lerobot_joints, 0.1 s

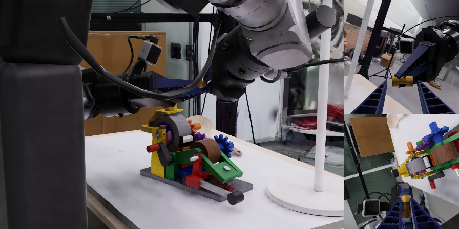R joints -3 -60 26 -111 -120 47 -82, 259 -92 240, 19 88 -42, -19 -39 -90, 16. L joints 7 20 -44 -87 -15 -41 52, 247 -79 237, 55 -80 22, -81 -45 37, 47. Camera -261 -909 385, 47 86 -21, 88 -48 0
{"right_j1.pos": -3.5, "right_j2.pos": -60.4, "right_j3.pos": 25.6, "right_j4.pos": -110.8, "right_j5.pos": -120.1, "right_j6.pos": 46.6, "right_j7.pos": -81.7, "right_grip.pos": 15, "left_j1.pos": 6.7, "left_j2.pos": 19.9, "left_j3.pos": -44.1, "left_j4.pos": -87.0, "left_j5.pos": -14.8, "left_j6.pos": -41.1, "left_j7.pos": 51.8, "left_grip.pos": 45}

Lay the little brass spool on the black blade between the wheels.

{"right_j1.pos": -3.5, "right_j2.pos": -60.4, "right_j3.pos": 25.6, "right_j4.pos": -110.8, "right_j5.pos": -120.1, "right_j6.pos": 46.6, "right_j7.pos": -81.7, "right_grip.pos": 0, "left_j1.pos": 6.7, "left_j2.pos": 19.9, "left_j3.pos": -44.1, "left_j4.pos": -87.0, "left_j5.pos": -14.9, "left_j6.pos": -41.1, "left_j7.pos": 51.8, "left_grip.pos": 43}
